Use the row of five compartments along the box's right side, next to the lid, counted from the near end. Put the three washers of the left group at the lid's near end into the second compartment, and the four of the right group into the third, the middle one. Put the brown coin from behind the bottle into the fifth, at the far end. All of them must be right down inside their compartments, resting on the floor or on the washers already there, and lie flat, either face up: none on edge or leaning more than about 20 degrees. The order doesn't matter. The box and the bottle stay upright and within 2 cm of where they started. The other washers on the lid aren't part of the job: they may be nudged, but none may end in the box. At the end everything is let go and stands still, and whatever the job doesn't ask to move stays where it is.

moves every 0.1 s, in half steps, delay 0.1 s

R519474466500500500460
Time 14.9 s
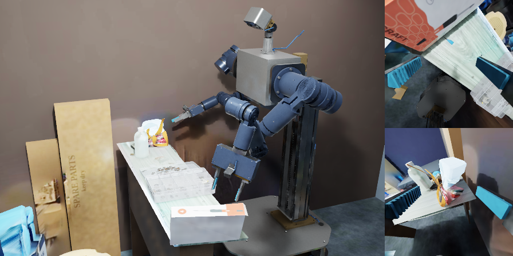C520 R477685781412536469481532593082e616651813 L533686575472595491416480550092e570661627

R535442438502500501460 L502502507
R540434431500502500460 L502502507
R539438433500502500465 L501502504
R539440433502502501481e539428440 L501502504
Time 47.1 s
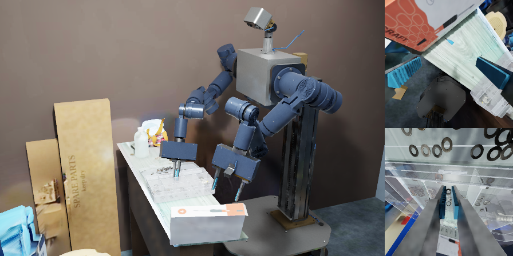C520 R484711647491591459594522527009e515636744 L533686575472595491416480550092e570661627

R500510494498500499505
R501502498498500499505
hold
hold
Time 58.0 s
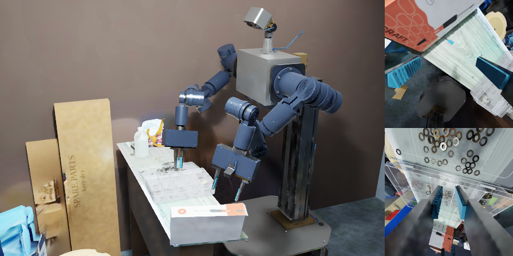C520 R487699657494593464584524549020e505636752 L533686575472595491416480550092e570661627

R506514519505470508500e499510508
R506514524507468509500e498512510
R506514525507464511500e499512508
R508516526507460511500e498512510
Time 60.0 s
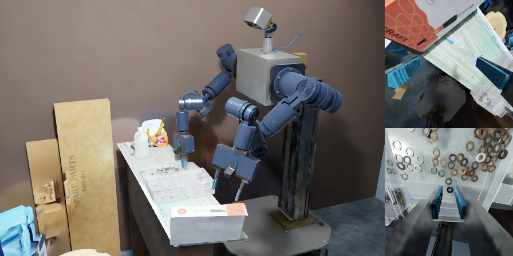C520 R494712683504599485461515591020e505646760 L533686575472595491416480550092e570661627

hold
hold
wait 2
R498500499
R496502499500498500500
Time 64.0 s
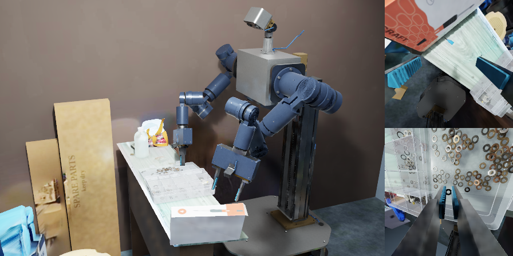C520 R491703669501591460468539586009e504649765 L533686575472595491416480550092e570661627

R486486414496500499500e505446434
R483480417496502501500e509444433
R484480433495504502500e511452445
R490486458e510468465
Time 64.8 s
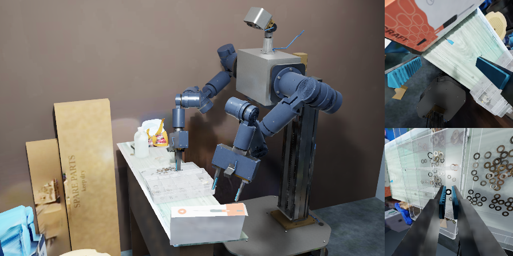C520 R487699652500590456469541585009e507638752 L533686575472595491416480550092e570661627

hold
R497506497498500499500
R498512493496502499500
R500520489
R500526489
R502524488
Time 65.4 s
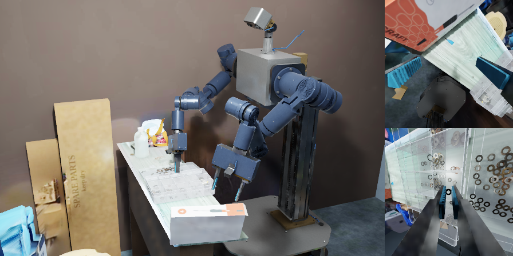C520 R486703650499589455470543585009e508638751 L533686575472595491416480550092e570661627

R502522488
R500522487
R500524487
R502524488
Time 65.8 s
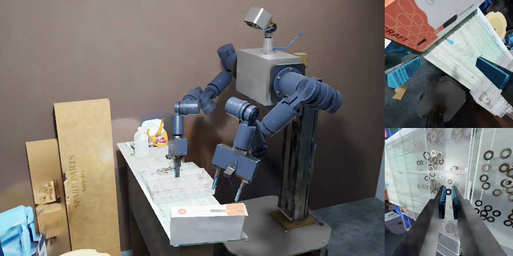C520 R486708648499589455470543585009e511638748 L533686575472595491416480550092e570661627

R502522488
R503512492500500500505
R503502497500500500505
hold
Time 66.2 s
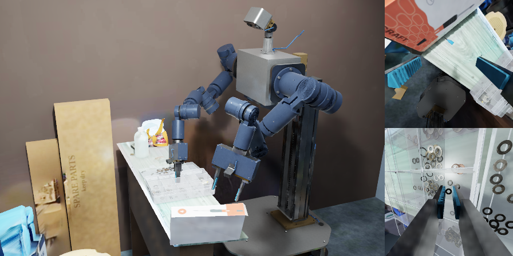C520 R487711646500589455470543585013e514637745 L533686575472595491416480550092e570661627

hold
hold
hold
R499492504
R500486506
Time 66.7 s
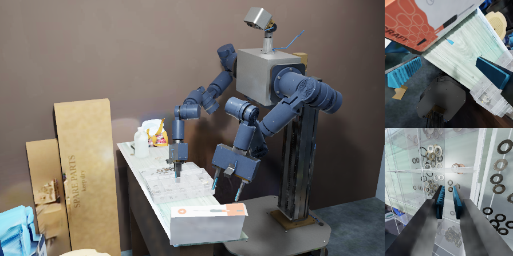C520 R487710646500589455470543585013e513637746 L533686575472595491416480550092e570661627

R500480511
R499476515e472504526
R496472516e469502527
R498470518
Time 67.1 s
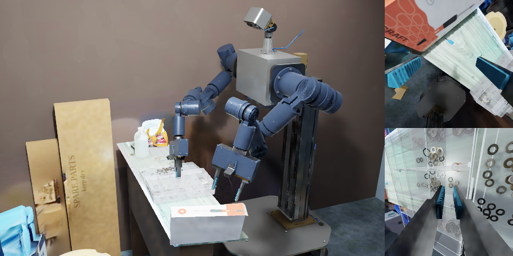C520 R488706649500589455470543585013e509638750 L533686575472595491416480550092e570661627

R500466519
R498464518
R500474519512490502500
R503486522525480503500
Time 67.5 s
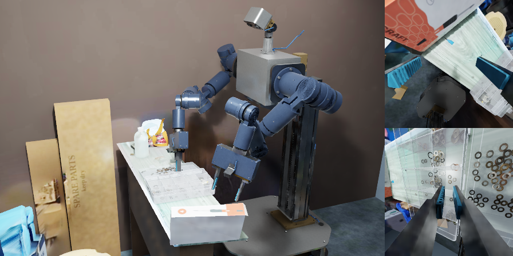C520 R487699654500591459467539586013e505636752 L533686575472595491416480550092e570661627

R503490510515488501500
R503494499
hold
hold
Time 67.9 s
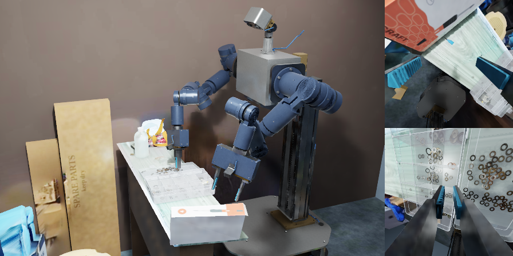C520 R487697654502593465461533586013e506632749 L533686575472595491416480550092e570661627

R503510516504498499500e498510506
R512536555513490500500e494532523
R518558598521482501500e491556543
R516566621525482503500e494566553
R514556614523484502500e499562551
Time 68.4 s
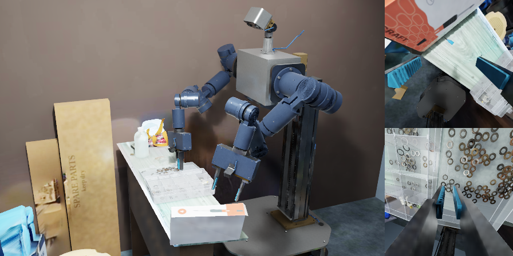C520 R491708673504598479452520585013e505639754 L533686575472595491416480550092e570661627

R509536576515490501500e503540533
R504514529506498500500e502516513
R501502504
hold
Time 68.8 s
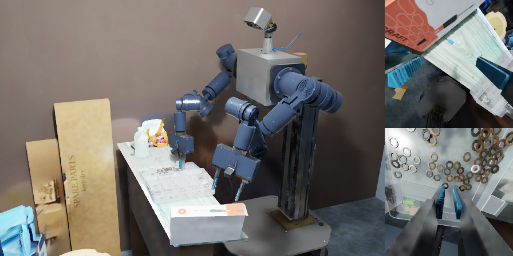C520 R492712683504599486448514584013e505646760 L533686575472595491416480550092e570661627

hold
hold
R501500498
R501500496
R501500496497498501500
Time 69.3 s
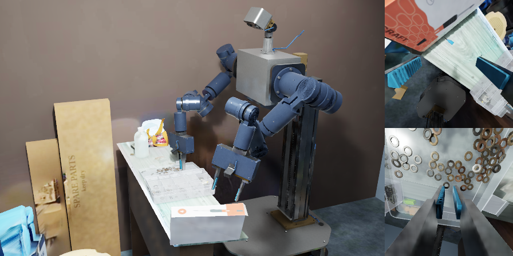C520 R492712682504599486448515584013e505646760 L533686575472595491416480550092e570661627

R501500496
R501502496
R501504498
R500504500
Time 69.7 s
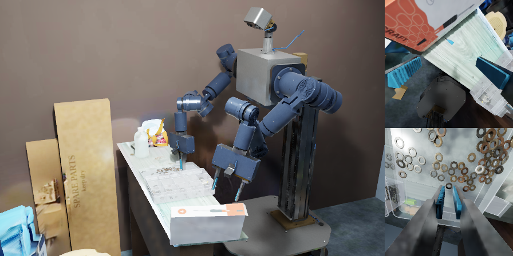C520 R492712682504599484448515584013e505646760 L533686575472595491416480550092e570661627

R500504500
R500504500
hold
hold
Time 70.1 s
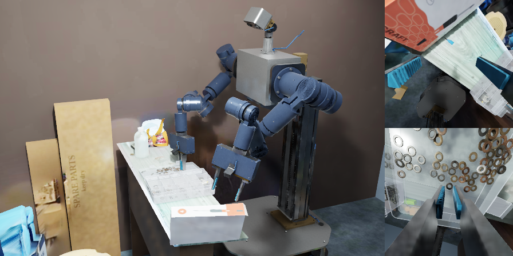C520 R492713682504599484447515584013e506646760 L533686575472595491416480550092e570661627

hold
hold
R497500501
R497500501
R499502502
R500504500
R500502500500500500494
R500500500500500500494
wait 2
R499488502
R499474504
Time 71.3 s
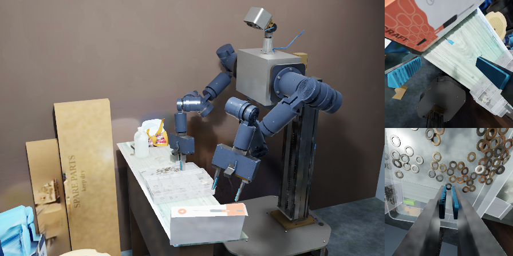C520 R492712682504599485447515584009e506647760 L533686575472595491416480550092e570661627

R497468490494510511500
R494464476487518523500
R494464470484518526500
R494464464484518526500
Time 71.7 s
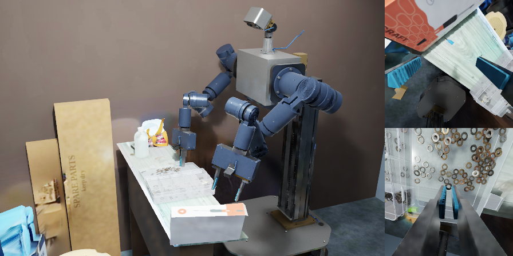C520 R490704677486596476457516589009e507648760 L533686575472595491416480550092e570661627

R494464457485518524500
R494464451485520524500
R498478471493510514500
R503494492
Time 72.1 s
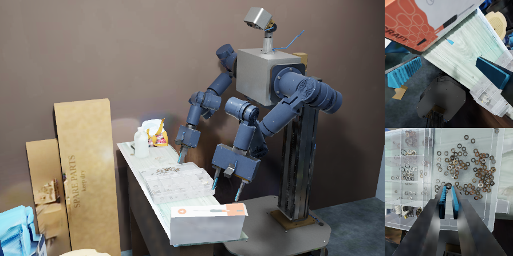C520 R490698669471591471463518591009e509649759 L533686575472595491416480550092e570661627

hold
hold
R503502486e498492493
R512508455499498502500e496466471
R511508428499498504500e497438450
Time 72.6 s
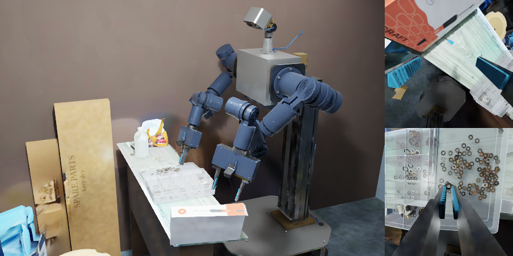C520 R491700666471591471463517591009e510644755 L533686575472595491416480550092e570661627

R494504421495504507500e502424441
R480494431493508508500e508430448
R478488456495506507500e510452465
R489492483e505480485
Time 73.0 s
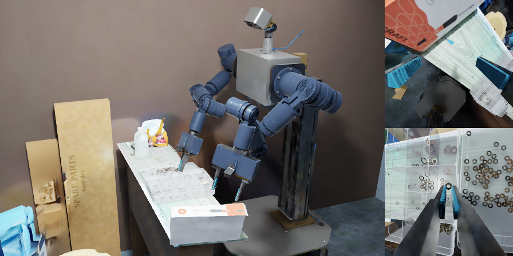C520 R488700652465588469466519592009e510633746 L533686575472595491416480550092e570661627

R499498497
hold
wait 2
R497506497
R494512494
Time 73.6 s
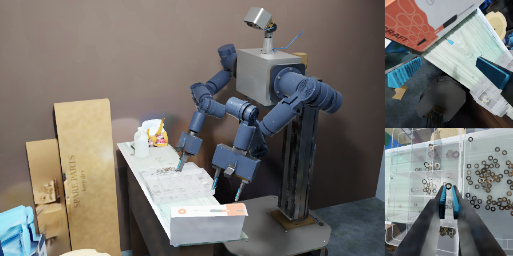C520 R488700651465588469466519592009e511632744 L533686575472595491416480550092e570661627

R493518491
R493524491e524518492
R493526491e527518491
R493526491
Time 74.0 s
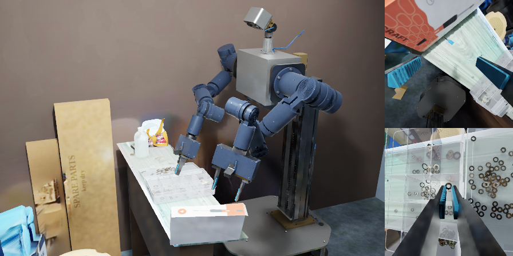C520 R485704649464588469466519592009e515633743 L533686575472595491416480550092e570661627

R496514494
R496514494
R492522493
R492524493
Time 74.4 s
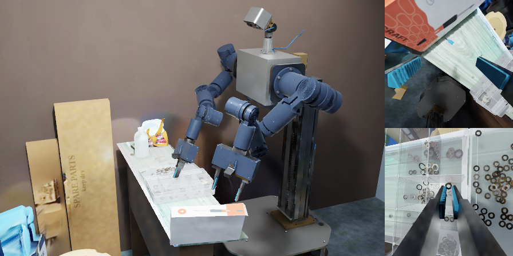C520 R484708648464588469466519592009e518634741 L533686575472595491416480550092e570661627

R493524491
R496514494
R501504498500500500505
R500500500500500500505
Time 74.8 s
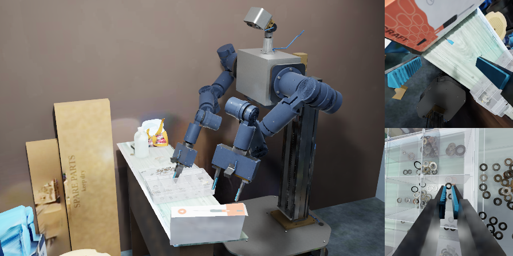C520 R483711647464588469466519592011e522634739 L533686575472595491416480550092e570661627

hold
hold
hold
hold
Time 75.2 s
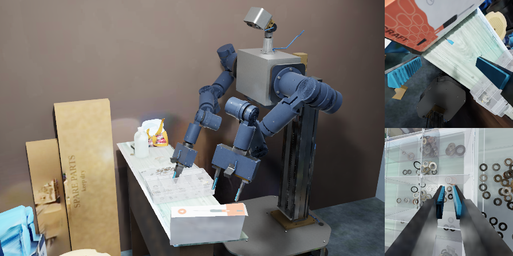C520 R483711647464588469466519592013e521634739 L533686575472595491416480550092e570661627

R504494501
R505486504
R508478507
R509474512
R510470512
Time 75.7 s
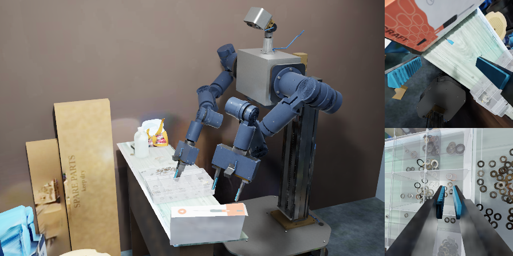C520 R486707648465588469466519592013e517634742 L533686575472595491416480550092e570661627

R511466510
R510464512
R512464513
R501474515506514500516
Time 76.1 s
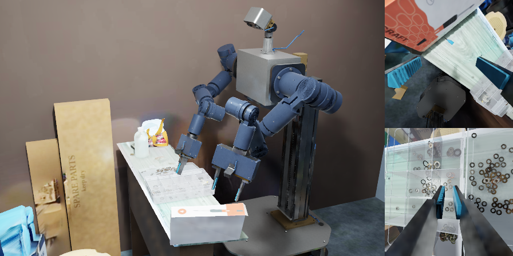C520 R488700651464589471468518593020e516632742 L533686575472595491416480550092e570661627

R488482517512530502516e552478455
R495490507508518503500e541488468
R507498498
hold
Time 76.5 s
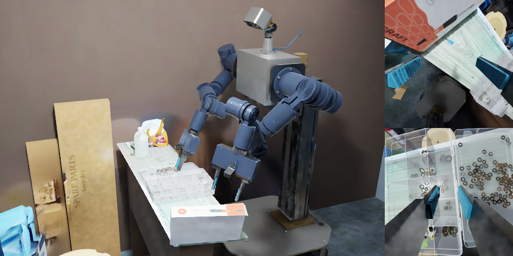C520 R487697652460589478478514597029e518630739 L533686575472595491416480550092e570661627

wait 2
R480498514503502499500e489500507
R431490550506506500500e461504524
R374478597511512500500e430510551
R329460643513516500500e408510577
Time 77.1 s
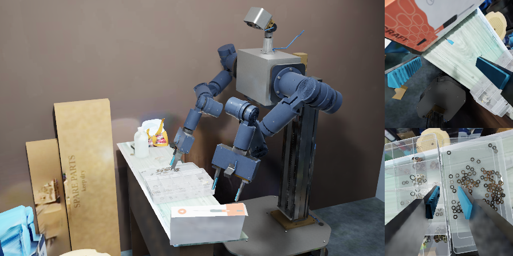C520 R473696664460590485482509598029e511631746 L533686575472595491416480550092e570661627

R305438681512522502500e400508600
R303422710510526502500e406502613
R324412722508526503500e419498618
R359412713505526504500e437498609
